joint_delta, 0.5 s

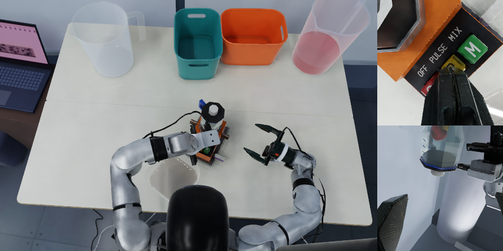R joints -52 -66 76 41 -75 46 -79, 324 -174 162, 41 91 9, -89 42 -17, 80. L joints -95 32 -73 4 -73 68 -2, 317 -12 80, 29 -29 -91, -93 -30 -21, 0. Camera -16 21 990, 41 1 -91, 5 -100 1

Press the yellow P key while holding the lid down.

R500500500500500500500501 L485503511495483521503500
